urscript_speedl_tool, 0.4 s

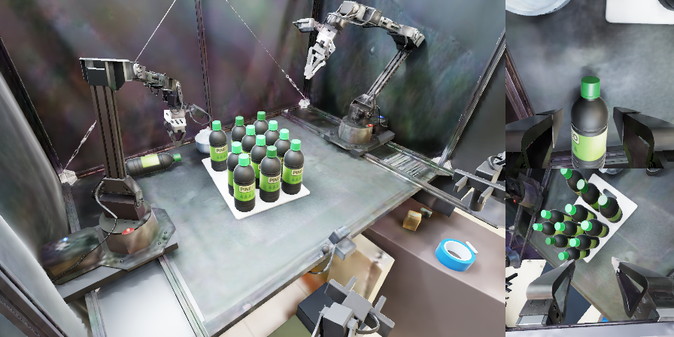R 182 258 885, -52 82 -25, 29 44 85, 56. L -292 500 864, -10 99 -5, 46 0 -89, 56. Camera 604, 0 59 81, 100 0 0

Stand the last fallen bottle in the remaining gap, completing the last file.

speedl(in_tool([0.000, 0.000, 0.000, 0.00, 0.00, 0.00]), a=5) # right
rq_move(40) # right
speedl(in_tool([0.001, 0.001, -0.005, 0.00, 0.00, 0.00]), a=5) # left
rq_move(41) # left
